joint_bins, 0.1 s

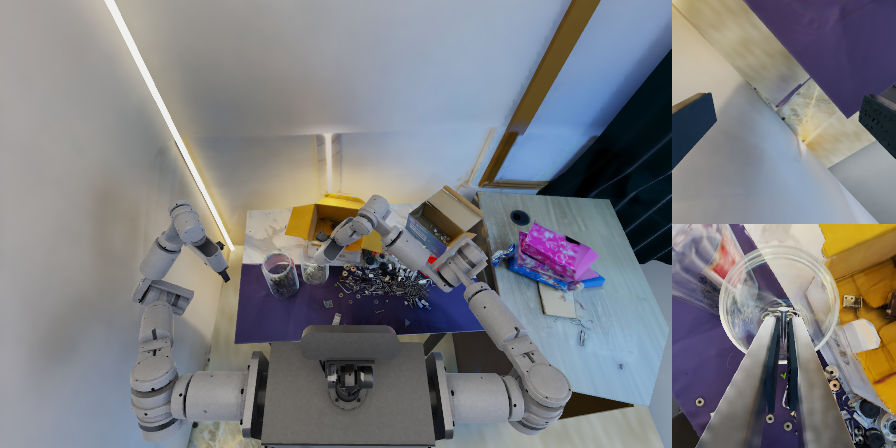R joints -18 106 42 -56 47 87 -1, 483 76 207, 25 38 -89, 84 -55 0, 4. L joints -141 -67 123 -107 -62 132 -15, 413 421 206, -5 -3 -100, -65 -76 5, 94. Camera -109 20 1275, 55 0 -83, 1 -100 0

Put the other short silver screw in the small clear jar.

128 127 129 128 128 127 128 0 128 128 128 128 128 128 128 255
